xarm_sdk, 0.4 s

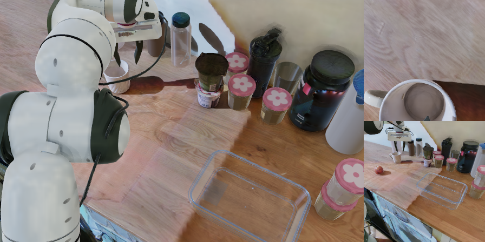R 661 289 119, -7 7 -100, 68 -72 -9, 43. Camera 41 -239 882, 52 28 -81, 48 -88 0
arm.set_servo_cartesian([661.5, 289.3, 118.7, -174.6, 0.2, 43.4])
arm.set_gripper_position(455)

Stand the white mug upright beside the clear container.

arm.set_servo_cartesian([663.5, 293.3, 85.8, -174.9, 0.0, 43.3])
arm.set_gripper_position(466)
